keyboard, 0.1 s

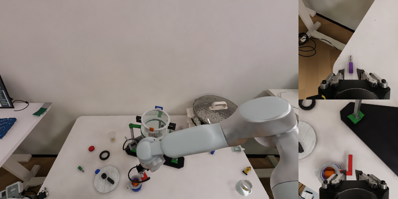R -29 748 314, -9 98 16, 87 0 49, 23. L -534 815 226, -23 88 43, 87 -1 50, 31. Camera 833, -1 65 76, 100 1 0

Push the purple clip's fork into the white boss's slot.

-
